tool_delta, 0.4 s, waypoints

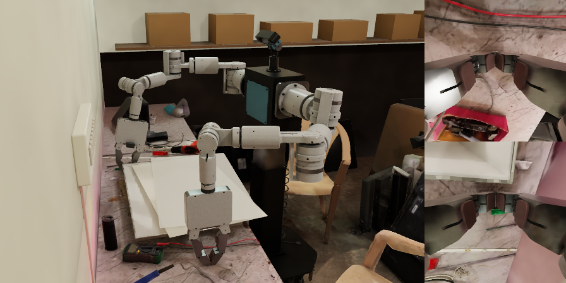R -466 866 1924, -22 97 -7, -93 -23 -28, 15. L -10 872 1152, 0 100 0, 97 -1 24, 15. Base. Camera 876, 0 34 94, 100 0 0

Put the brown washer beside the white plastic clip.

R501517504500500500500 L500500500500500500501
